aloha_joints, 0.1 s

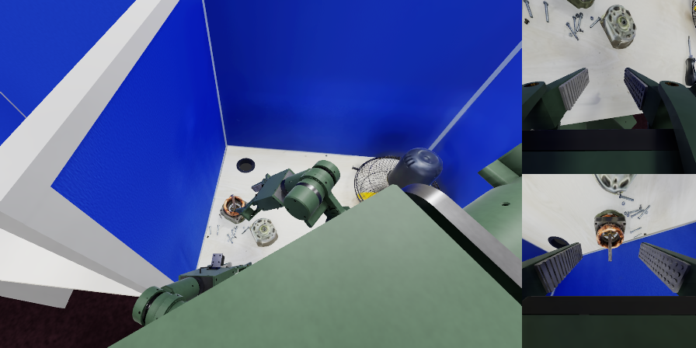R joints 93 -113 63 109 -14 -87 -11, 454 -183 146, 49 29 -82, -52 86 0, 83. L joints -65 -118 154 -99 25 79 -18, 303 -77 79, 18 -50 -85, -54 -77 34, 56. Torso joints 270. Base. Head -30 55. Camera 106 -34 828, 50 -29 -82, -49 -87 1
[-1.129, -2.066, 2.684, -1.736, 0.444, 1.386, -0.321, 0.65, 1.627, -1.966, 1.100, 1.910, -0.252, -1.520, -0.192, 0.97, 0.270, 0.000, 0.000, 0.000, -0.521, 0.961]

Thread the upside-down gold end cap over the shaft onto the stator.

[-1.129, -2.066, 2.684, -1.736, 0.444, 1.386, -0.321, 0.66, 1.627, -1.967, 1.099, 1.905, -0.253, -1.519, -0.182, 1.00, 0.270, 0.000, 0.000, 0.000, -0.521, 0.958]
